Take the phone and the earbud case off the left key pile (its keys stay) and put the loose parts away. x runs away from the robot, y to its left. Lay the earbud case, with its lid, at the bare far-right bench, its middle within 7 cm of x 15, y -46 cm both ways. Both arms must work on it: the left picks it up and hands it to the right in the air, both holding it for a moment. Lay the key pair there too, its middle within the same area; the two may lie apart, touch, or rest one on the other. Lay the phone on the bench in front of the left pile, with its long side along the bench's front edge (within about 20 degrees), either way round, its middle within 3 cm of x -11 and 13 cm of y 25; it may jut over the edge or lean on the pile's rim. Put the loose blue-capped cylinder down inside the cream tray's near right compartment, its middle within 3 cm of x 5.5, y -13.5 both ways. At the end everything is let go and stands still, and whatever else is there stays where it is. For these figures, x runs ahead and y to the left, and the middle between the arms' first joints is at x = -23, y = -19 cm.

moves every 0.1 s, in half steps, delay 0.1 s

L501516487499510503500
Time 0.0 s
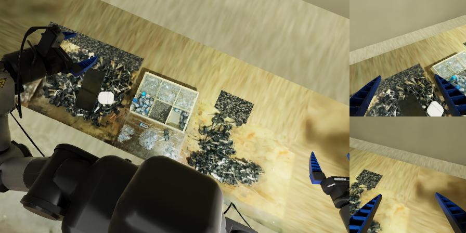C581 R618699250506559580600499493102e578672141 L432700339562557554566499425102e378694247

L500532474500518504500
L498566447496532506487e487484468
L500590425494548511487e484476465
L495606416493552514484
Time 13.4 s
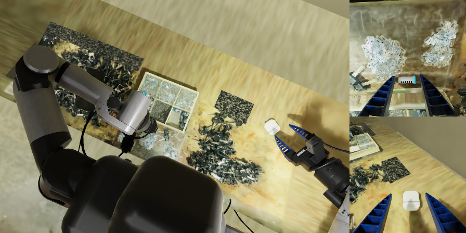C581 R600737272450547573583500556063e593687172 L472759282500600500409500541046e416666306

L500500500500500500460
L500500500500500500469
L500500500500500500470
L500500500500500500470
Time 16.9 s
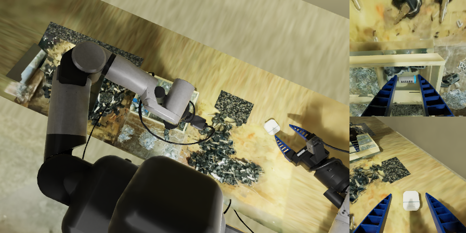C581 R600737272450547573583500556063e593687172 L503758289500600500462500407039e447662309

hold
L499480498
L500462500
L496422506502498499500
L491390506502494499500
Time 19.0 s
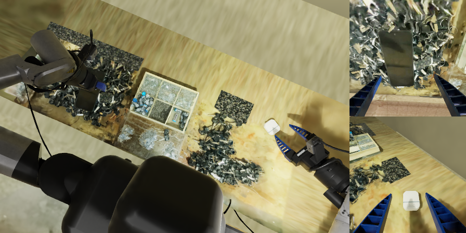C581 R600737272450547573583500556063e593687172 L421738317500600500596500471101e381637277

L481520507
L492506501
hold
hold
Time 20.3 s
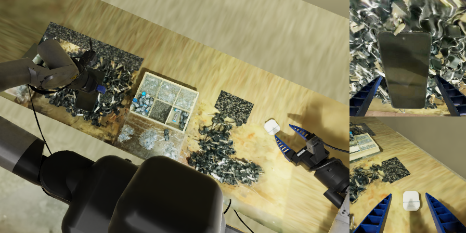C581 R600737272450547573583500556063e593687172 L419753318500600500596500471101e384641282

hold
L500502500500500500460
L500502500498500501460
L500500500498500501473
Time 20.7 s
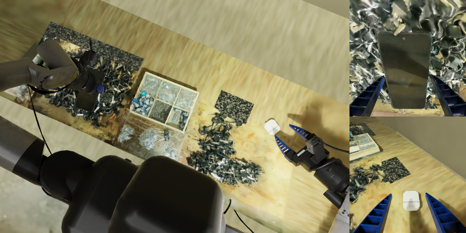C581 R600737272450547573583500556063e593687172 L419753318500600500596500471076e384641283

L500500500500500500484
L500500500500500500484
L500500500500500500484
R485500500502490495500 L500476500
R470500499504478488500 L498454501
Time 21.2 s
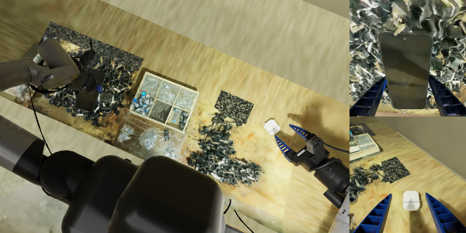C581 R599737272449547572581498559063e594687173 L419752317499600499596500471076e383640281

R442502499508460477500 L482442498506528500490
R423502500511444468500 L467440492513556501490
R412500500512438465500 L455462485515564505490
R412498500514438464500 L455486483515566505490
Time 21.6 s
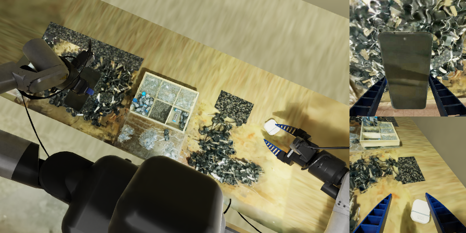C581 R584737271437555555552478582063e596686177 L413742316499600507580505440076e378636270

R411500499512438465494e521470532 L453498480514568503490
R411500499511436463494e524464538 L451500479514568503490e493462438
R412500496513436463495 L448502478515566505490e502456445
R409498497514436464500 L445504475514566507490
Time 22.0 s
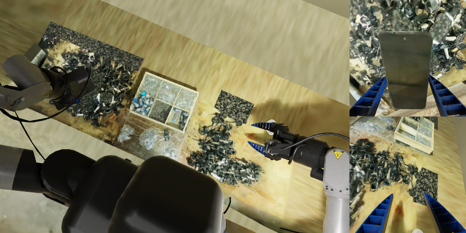C581 R567738270434569530502462593058e599681186 L404741313503598518537516408076e376630258

R409498499514436464500 L447504476513566506490
R408498500514436464500e512474573 L448502478515564505490
R409498499514434464500e509468582 L445502481515564505490e509474468
R415500497513434463500 L444502479515566505490e499494464
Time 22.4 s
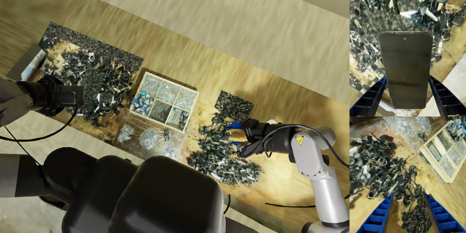C581 R549738270446584509451461578057e600679200 L395742308511596525489526404076e376626249

R411498499513434463494 L438510479516574507490
R408496500514434464494 L434518481519584505490e493512483
R408496502514434464494e461474623 L449548486518570502490e504506548
R410498501514434464500e448454630 L453578491517558504490
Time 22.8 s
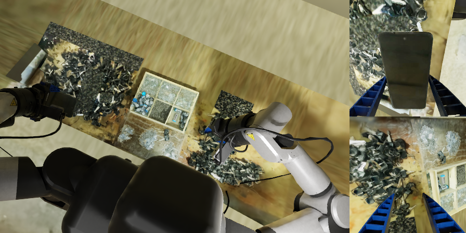C581 R531739269469595497414474543051e593676222 L390744305519595524459530414076e375626247

R408502500515434462500 L453584495516544507490e512518605
R399506501513434463500 L445584498515532511490e510524601
R387520504510448470500e375452625 L440572500512524515490e510522586
R382534512508464477500e361474600 L439562498510516515490e508520570
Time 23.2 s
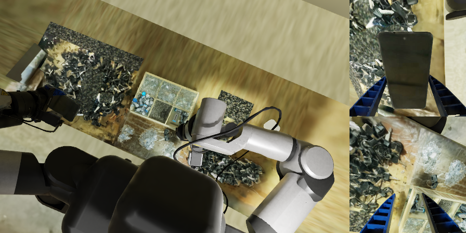C581 R510741270495600498400495501049e577669246 L391750305526593525448536422076e376627254

R411534509504480488500 L445548496506510515490e509514555
R441526508501494497500 L457534495503504512490e507510540
R474514506e473488513 L474518495501500508490e505504524
R492506501e490482506 L492504497
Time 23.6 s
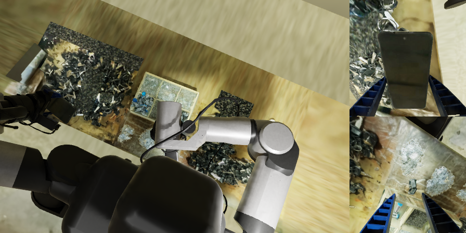C581 R496746271499600499400499492049e561667257 L384756304521594527442534426076e377629261

R504502505
hold
hold
hold
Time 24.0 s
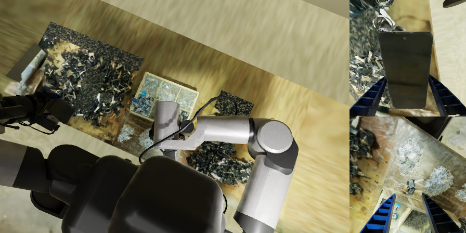C581 R496746271500600500400500492049e559665257 L384756304521594527442534426076e378629262

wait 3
R493514505500502500500 L500500500500500500514
R486528508500504500500 L500500500500500500513
R489548504e478498509 L500500500500500500510
R496562500e481498507
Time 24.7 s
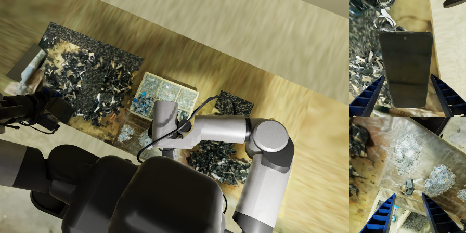C581 R494752272498600500400498494049e558667258 L384756305521594527442534426088e378628262

R506550500
R502532499 Le508496516
R499516498e489492504 Le508496516
R499506498e491486506 L500504494
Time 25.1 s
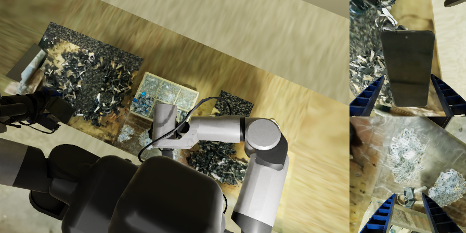C581 R494759272499600499400499494049e556667258 L384756305521594527443534426088e378628263

L501502497
hold
hold
hold
R498500501500502500460
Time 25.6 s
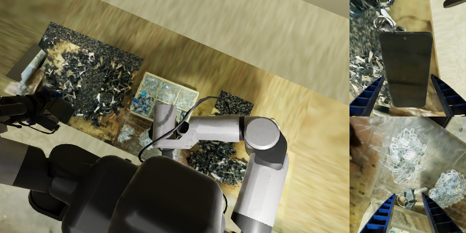C581 R495759272500600500400500494049e555665259 L384756304521594527443534426088e379628264

R498500501500502500460
R500500500500500500465
R500500500500500500479
R500500500500500500479
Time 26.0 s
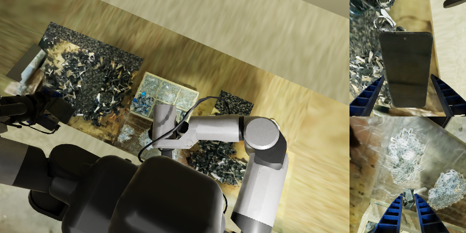C581 R494759272500600500400500495022e555665259 L384756304521594527443534426088e379628264

R500500500500500500479
R499476498
R499454496
R507418495502502499490 L495482504
R518396491502506499490e520408496 L492462507
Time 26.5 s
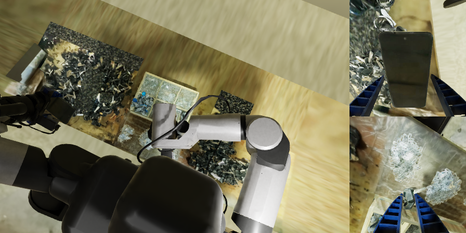C581 R495750271501600498400500496022e558659258 L384755305521594527443534426088e380625263

R561428497503518501490e558416477 L480424510
R605468504504528500490 L477398513
R633494493501536497490 L477416511
R637502487500538500490 L481442507
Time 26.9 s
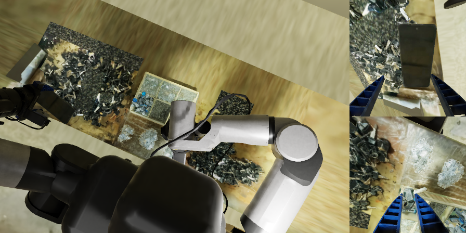C581 R513741270500600500401500515022e572648250 L381738307521594527443535426088e385617261

R639506488500538500490 L489470504
R639506488500538500490 L493490503
R639504488500538500490
R640504490500540500490
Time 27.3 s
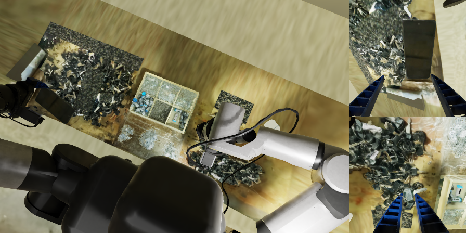C581 R542741268500600501409500542022e591646233 L380735308521594527442534426088e388613261

R639506488498542501490
R642506489497542499490
R627522490499538498490
R613538492500534500490
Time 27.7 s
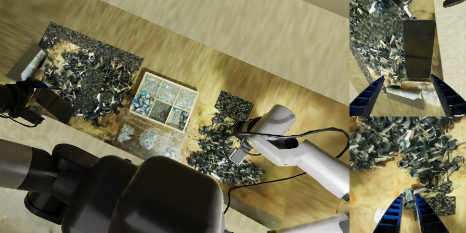C581 R570743267500600500424500565022e600645217 L380735308521594527442534426088e388613261

R567566491500518500490
R526584494499508498490e505554502
R499566492e501550508
R496538495
